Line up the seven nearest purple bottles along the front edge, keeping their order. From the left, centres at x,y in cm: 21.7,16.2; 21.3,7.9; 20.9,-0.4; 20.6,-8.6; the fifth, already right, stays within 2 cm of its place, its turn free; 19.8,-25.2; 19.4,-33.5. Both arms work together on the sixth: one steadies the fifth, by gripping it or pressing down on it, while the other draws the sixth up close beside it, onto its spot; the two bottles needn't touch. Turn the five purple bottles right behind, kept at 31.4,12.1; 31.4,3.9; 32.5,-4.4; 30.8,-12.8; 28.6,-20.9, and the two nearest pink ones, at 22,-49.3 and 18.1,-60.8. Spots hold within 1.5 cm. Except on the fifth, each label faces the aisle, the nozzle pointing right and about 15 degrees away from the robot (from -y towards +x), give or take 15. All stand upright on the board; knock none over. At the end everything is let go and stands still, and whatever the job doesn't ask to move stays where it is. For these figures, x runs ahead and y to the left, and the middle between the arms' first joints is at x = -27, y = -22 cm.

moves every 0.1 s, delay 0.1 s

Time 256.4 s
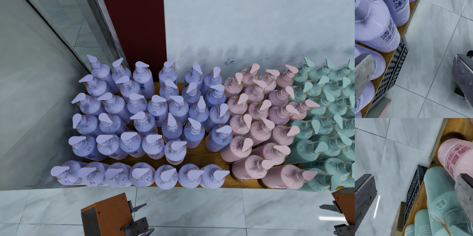C569 R604625226500600500472500596053e680520216 L483627228543588518537500407053e395625209

hold
hold
hold
hold
hold
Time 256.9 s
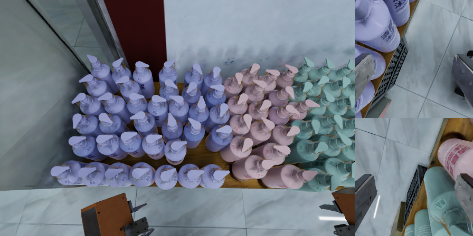C569 R604625226500600500472500596053e680520216 L483627228543588518537500407053e395625209

hold
hold
hold
hold
hold
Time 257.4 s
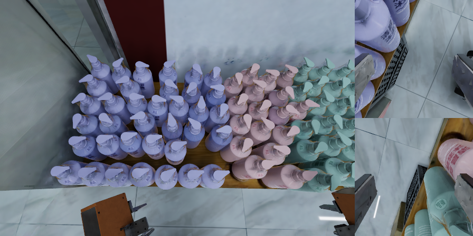C569 R604625226500600500472500596053e680520216 L483627228543588518537500407053e395625209

done
